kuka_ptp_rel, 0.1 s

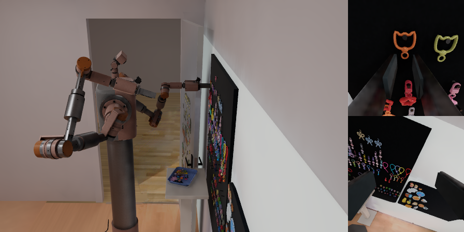R joints 149 30 -54 -117 126 96 25, 173 -486 1822, 94 -1 -35, 9 -96 27, 78. L joints 38 86 -44 -115 17 80 -42, 594 210 1667, 99 -14 -1, -14 -99 0, 20. Camera 102 -1767 2194, 12 93 -34, 99 -13 0

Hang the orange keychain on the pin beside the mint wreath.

L: PTP_REL {A1 0.17, A2 -0.10, A3 -0.01, A4 0.20, A5 0.07, A6 -0.33, A7 -0.09}
L: GRIP(19.5)
